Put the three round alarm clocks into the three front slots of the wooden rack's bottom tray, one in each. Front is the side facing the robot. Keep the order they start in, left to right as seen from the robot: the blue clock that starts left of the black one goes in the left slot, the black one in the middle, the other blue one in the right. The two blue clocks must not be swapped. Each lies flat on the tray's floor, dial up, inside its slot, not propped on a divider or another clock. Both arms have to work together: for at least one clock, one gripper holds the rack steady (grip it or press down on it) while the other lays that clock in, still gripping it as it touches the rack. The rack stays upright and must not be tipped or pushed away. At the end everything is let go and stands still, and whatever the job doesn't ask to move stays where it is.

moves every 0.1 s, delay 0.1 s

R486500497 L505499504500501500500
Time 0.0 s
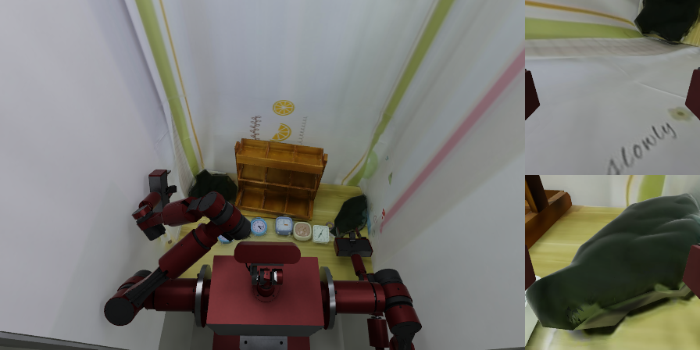C556 R610831394501535594600500499092e618815246 L405751409498562578499578438092e473667334

R471499494 L510499508500503499500
R455498491 L516498513500505499491
R447497489 L520496517500506499491e494489491
R443497492499498502500 L524495520500507500488e492486490
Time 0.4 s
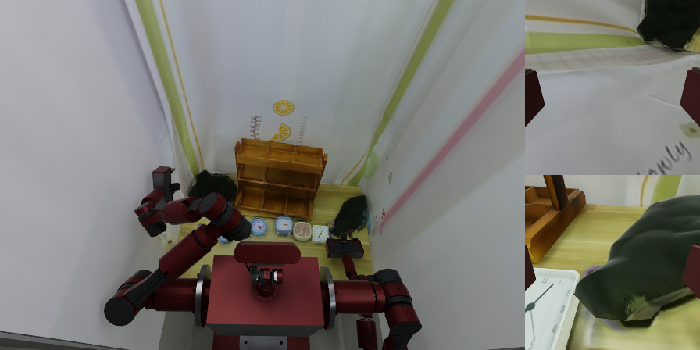C556 R594830391501535594600499499092e605815245 L411750414503562578495578438083e473666332

R442497495498496501500 L527493523500508499490
R442495501496493501500 L528494524500508499488
R442494506494490501500 L528495524500508499490
R443492509494488500500 L529495523500508500488
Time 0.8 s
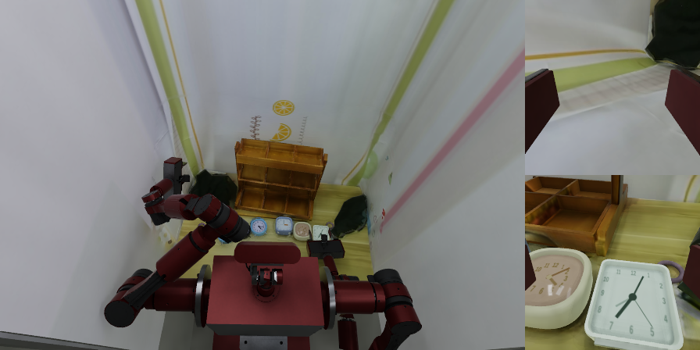C556 R570830390491542590600500510092e589816248 L423748424512562578488579439064e471662330

R443493510493488500500 L530495522499508500490e491492499
R443493511493488500500 L531496521499508499488e489491500
R442492511494487500500 L531496521500508499490
R442492511493484499500 L532498520500508499488
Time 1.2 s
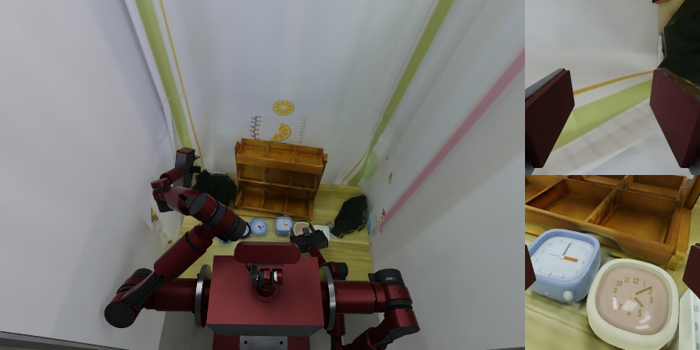C556 R546828395476551582596500529092e581821265 L435745434521561576481579442045e469661330

R442493511493482498500 L532498519500508499490
R444496511493475496500 L532499518500507499488
R445498509492469495500 L533500518499507499490e493497505
R453499508493466495500 L534501517499507499488e493497505
